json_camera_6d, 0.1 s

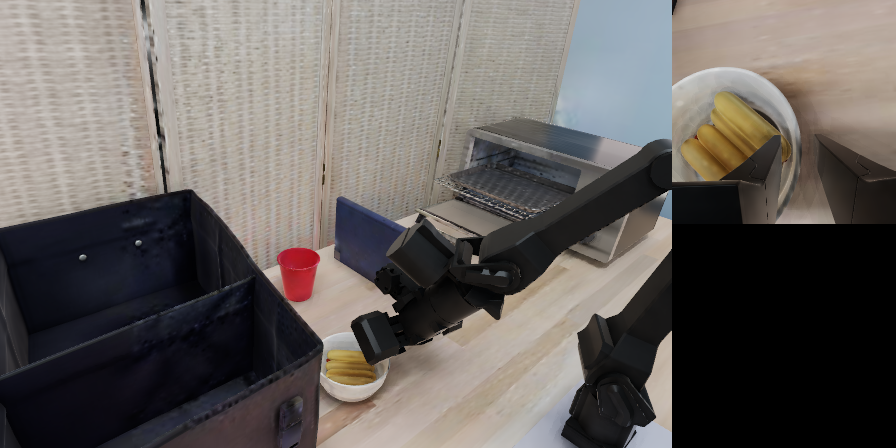R 68 179 689, -52 53 67, 75 -9 65, 19. Camera 513, 5 -89 -45
{"arm": {"position": [0.068, 0.179, 0.689], "rotation": [-0.407, -0.842, 0.355, 0.753, -0.089, 0.652], "gripper": 0.019}}

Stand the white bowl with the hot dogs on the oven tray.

{"arm": {"position": [0.068, 0.183, 0.690], "rotation": [-0.404, -0.842, 0.358, 0.753, -0.083, 0.653], "gripper": 0.021}}
